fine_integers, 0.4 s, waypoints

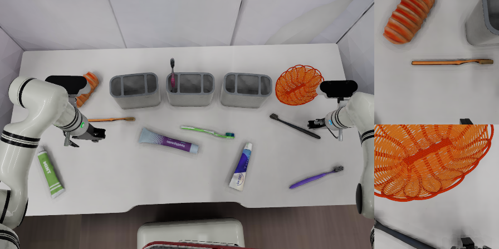R 409 -428 14, 17 -9 -98, -2 -100 8, 0. L 352 284 112, 0 0 -100, -2 -100 0, 0. Camera 151 21 877, 30 -1 -95, -2 -100 1
40914,-42756,1357,30437,-201,2625,0,35182,28408,11165,31367,-279,29,0

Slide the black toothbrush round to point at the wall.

40990,-42652,904,30467,-225,2649,0,35193,28399,11163,31366,-270,32,0
